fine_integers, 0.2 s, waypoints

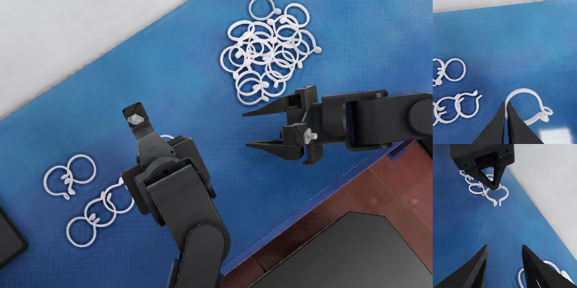R 486 -39 99, 58 70 -42, 81 -44 39, 40. L 537 98 84, 54 -6 -84, -13 -99 -1, 3. Base. Camera 328 142 885, 21 -15 -97, -59 -80 0
48581,-3896,9893,-19436,-15129,-15367,3966,53652,9790,8396,29785,-2056,8848,295,0,0,0

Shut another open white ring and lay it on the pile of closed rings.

48727,-2015,9693,-19093,-15275,-15512,4100,53107,7706,8596,29554,-2724,8962,0,0,0,-4
